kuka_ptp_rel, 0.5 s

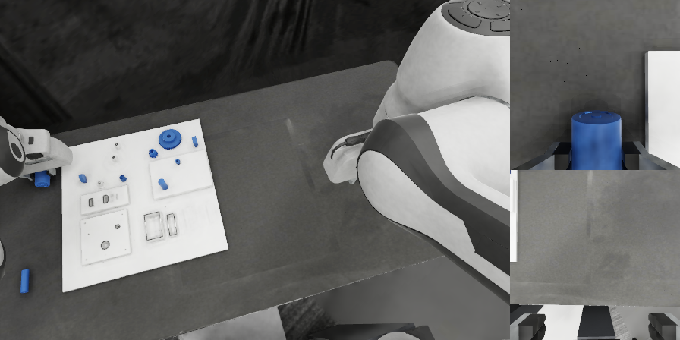R joints 1 -37 -1 -158 -1 119 46, 325 -249 316, -4 -1 -100, -1 -100 1, 78. L joints 18 53 -4 -87 5 140 61, 674 435 24, -1 0 -100, -5 -100 0, 32. Camera 167 8 790, 41 -12 -90, -30 -95 -1

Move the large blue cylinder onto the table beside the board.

R: GRIP(77.7)
L: PTP_REL {A1 0.17, A2 -0.23, A3 -0.19, A4 -0.59, A5 -0.01, A6 0.53, A7 0.40}
L: GRIP(44.1)
